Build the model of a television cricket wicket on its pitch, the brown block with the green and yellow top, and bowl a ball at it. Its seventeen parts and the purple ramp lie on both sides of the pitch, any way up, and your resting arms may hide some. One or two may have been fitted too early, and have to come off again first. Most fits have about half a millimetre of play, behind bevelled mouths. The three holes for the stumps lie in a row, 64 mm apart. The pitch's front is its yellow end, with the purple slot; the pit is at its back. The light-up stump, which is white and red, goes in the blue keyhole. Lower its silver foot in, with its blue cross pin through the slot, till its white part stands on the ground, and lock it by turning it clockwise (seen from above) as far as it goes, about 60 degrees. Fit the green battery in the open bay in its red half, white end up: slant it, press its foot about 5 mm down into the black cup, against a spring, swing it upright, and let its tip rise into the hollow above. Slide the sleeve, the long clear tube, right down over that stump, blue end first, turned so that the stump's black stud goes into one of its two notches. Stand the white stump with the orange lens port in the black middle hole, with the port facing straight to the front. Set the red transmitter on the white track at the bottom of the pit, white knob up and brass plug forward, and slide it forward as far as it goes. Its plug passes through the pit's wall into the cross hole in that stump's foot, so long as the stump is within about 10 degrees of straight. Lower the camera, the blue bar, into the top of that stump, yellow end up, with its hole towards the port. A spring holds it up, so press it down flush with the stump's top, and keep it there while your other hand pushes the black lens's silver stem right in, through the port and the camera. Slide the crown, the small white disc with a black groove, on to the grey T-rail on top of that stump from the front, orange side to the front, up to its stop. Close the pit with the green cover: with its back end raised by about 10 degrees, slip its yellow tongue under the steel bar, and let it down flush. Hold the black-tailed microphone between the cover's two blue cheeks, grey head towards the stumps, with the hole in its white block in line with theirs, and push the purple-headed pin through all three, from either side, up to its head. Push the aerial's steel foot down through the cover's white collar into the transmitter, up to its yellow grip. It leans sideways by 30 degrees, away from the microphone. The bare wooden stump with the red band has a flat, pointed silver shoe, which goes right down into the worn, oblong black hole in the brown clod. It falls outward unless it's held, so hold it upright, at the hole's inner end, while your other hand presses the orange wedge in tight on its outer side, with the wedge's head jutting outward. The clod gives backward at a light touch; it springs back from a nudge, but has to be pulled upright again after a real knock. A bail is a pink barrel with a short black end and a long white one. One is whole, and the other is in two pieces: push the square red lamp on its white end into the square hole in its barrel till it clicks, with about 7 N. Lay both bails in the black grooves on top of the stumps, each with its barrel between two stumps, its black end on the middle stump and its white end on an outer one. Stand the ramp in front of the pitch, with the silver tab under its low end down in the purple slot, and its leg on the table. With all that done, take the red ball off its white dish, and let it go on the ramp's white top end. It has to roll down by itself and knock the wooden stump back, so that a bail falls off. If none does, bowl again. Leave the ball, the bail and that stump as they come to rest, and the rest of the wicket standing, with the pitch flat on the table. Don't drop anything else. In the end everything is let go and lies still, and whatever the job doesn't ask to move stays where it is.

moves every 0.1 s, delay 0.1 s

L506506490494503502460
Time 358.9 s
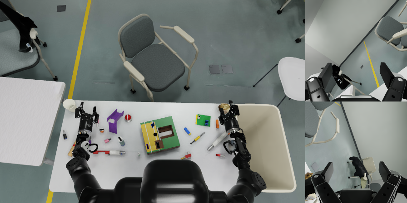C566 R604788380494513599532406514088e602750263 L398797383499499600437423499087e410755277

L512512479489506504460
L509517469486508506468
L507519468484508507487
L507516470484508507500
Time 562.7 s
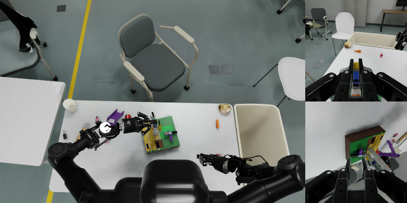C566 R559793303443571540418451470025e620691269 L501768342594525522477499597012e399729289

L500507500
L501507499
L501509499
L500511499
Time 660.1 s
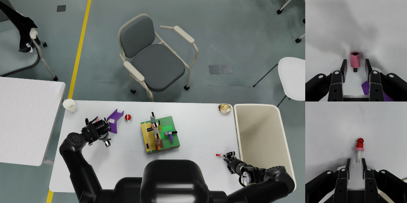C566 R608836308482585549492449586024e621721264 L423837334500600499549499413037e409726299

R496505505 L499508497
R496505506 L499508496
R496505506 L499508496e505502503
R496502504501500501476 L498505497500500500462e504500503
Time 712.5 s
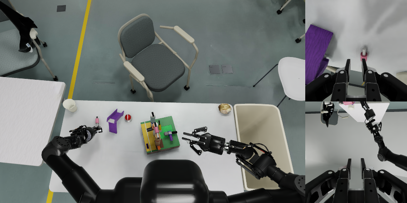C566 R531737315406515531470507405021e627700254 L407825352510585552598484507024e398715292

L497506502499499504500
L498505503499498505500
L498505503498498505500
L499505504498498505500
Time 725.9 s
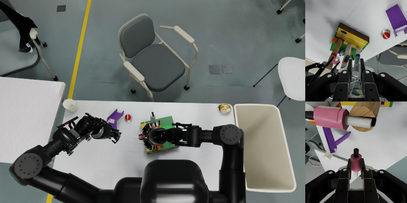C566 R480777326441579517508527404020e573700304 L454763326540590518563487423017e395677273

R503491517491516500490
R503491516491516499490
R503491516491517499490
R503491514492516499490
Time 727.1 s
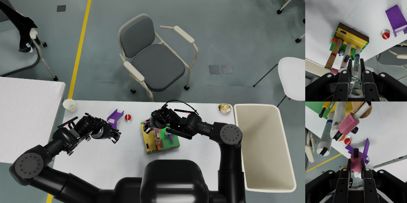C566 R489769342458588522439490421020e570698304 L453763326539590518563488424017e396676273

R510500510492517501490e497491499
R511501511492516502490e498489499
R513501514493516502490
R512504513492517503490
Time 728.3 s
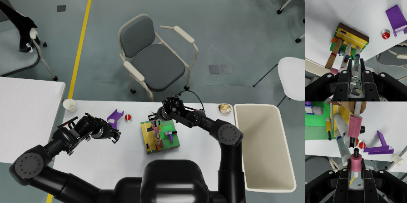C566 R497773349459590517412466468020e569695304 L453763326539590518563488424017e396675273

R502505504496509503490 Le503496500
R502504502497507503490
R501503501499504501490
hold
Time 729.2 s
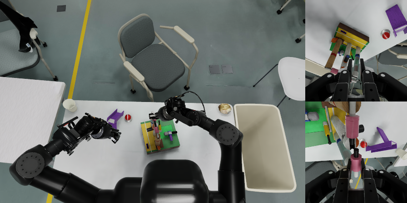C566 R497775351458589518410462478020e569695304 L453763326540590518563488424017e397675273

R500505500
R500506500e494497500
R501507499e494497500
R500504501
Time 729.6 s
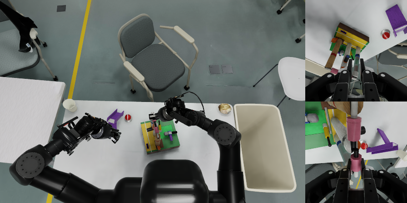C566 R497777351458589516410462478020e567696304 L453763326540590518563488424017e397675273

R500505501
R500506500
R501504500
hold
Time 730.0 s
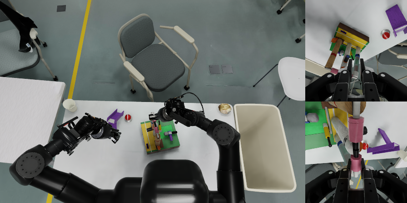C566 R497779351458589517410462478020e567696304 L453763326540590518563488424017e397675273

hold
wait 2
L495512509501495501540
R500500500 L490523518501489502540
L490522513499491502538
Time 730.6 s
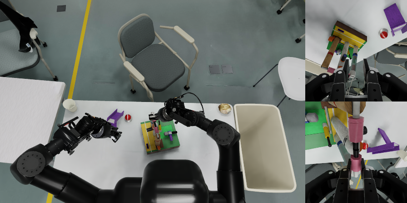C566 R497779351458589517410462478020e567696304 L452767330537590523569489429049e397675275

R500500500499500500514 L490522513499492502518
R500500500499500500512 L488525519501490502507
R500500499500500500509 L486529519500489503500
L491521511499493502500
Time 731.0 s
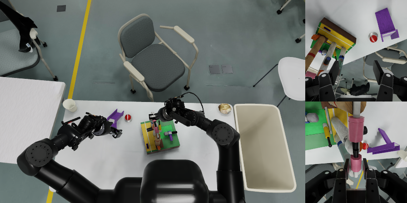C566 R497779351458589516410462478030e567696304 L448774337533590528577491437066e400677280

R503492499 L492521512500493502500
R507484499 L489524518501490502500
R508479499 L487529519500488503500
R505485500 L492520511499492502500
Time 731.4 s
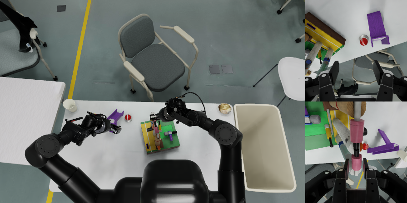C566 R499775350458589516410462478030e569693303 L443784345525591534587495450066e403682288

R505485499 L493521510500493502500
R507482496e506481495 L491526517501490502500
R508478497e506477494 L489532517500489502500
R506485500 L494521509499494502500
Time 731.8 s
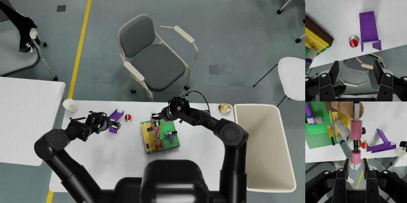C566 R502770348458589516410462479030e572688302 L439793352518591538593497462066e406687294

R511483495 L496518505499495502500
R519478488 L497519509501492501500
R522474489 L496523508500492502500
R523476488 L498515502499496501500
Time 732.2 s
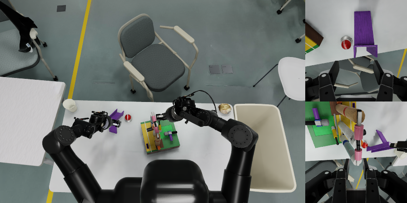C566 R507764345458589516410462478030e578682299 L438799356513591540595499470066e409692298

R525478485e522475482 L500506499e498506501
R526479484e522475479
R516483491 L498501499
R516484490 L498501499
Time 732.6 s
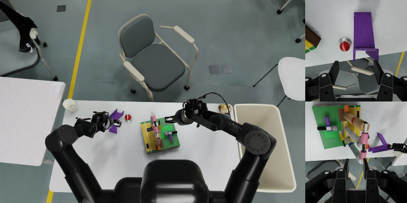C566 R517756339459590516410462478030e587674292 L438801356512591540596499472066e409694299

R520484486 L498501499
R521483487
R517486490
R510491494e505489488
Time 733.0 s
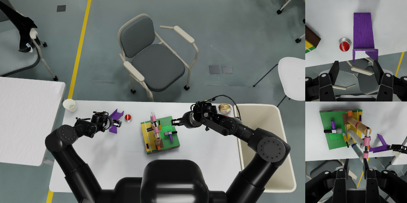C566 R524751334458589516410462478030e593670287 L438801356512591539596499472066e409694299

R508492495e502489489
R507491494
R506491495
R505493496
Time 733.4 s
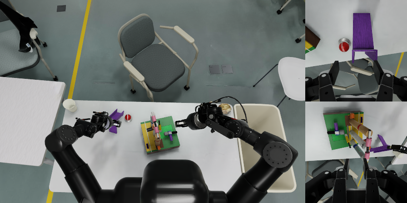C566 R528748331458589517410462478030e596667282 L437801356512591539596499472066e409694299

R505494496
R505495496
R504495497
R504494497e500493493
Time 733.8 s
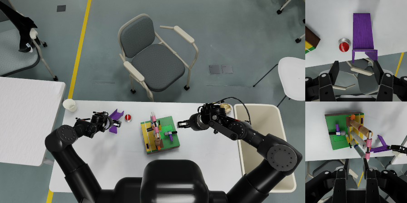C566 R530747330458589517410462478030e598666280 L437801356512591539596499472066e409694299

R503495497e498492493
R501496498
R499498499
R499498499
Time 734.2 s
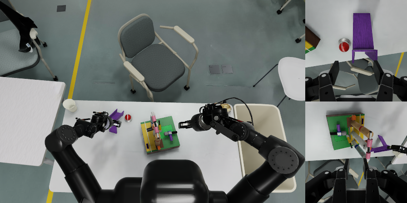C566 R531746329458589517410462479030e598665278 L437801356512591539596499472066e409694299

R499498499
R499498500
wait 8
L493507501
L487512502
L488511501
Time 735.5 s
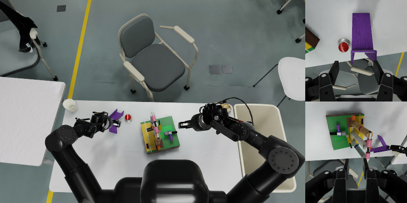C566 R531745329458589517410462478030e598664278 L436803356512591540596499472066e409695299

L495510502
L499511504
L502511503
L503509503
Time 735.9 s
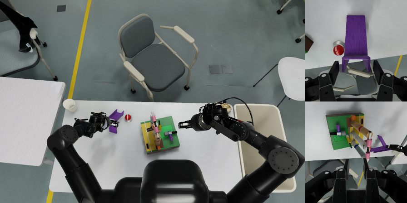C566 R531745329458589517410462478030e598664278 L433807357511591540596500473066e409698300

L503506502
L502506502
L503506503
L503506503
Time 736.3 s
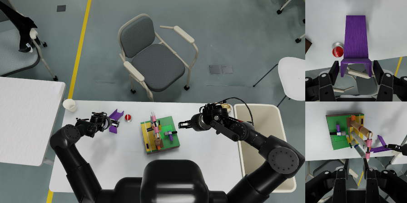C566 R531745329458589517410462478030e598664278 L433810358511591540596500473066e410701301

L503506502
L502504501
L502502501500500500460
L502500501501500500460
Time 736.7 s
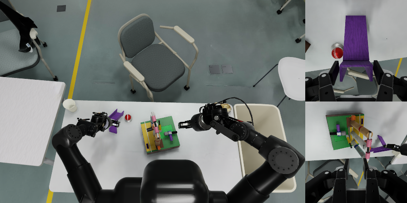C566 R531745329458589517410462478030e598664278 L434812359511591539596500473060e411702302

L502500501501500500460
L502500500500500500460
L501500500500500500460
L501500500500500500460
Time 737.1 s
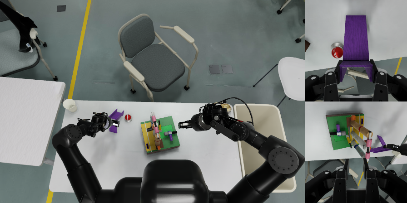C566 R531745329458589517410462478030e598664278 L434811359511591540596500473053e411702302

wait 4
L501488500
L501476500
L499465500500502499490
L498463496500504498490
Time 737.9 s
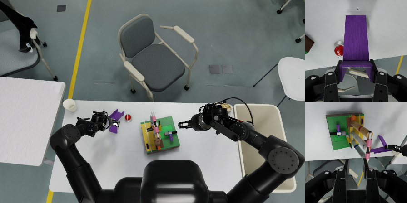C566 R531745329458589517410462478030e598664278 L435805358512592538596499471053e409697299

L498461486499509495490
L499460477498514493490
L498465476499515492490
L499471477500515491490
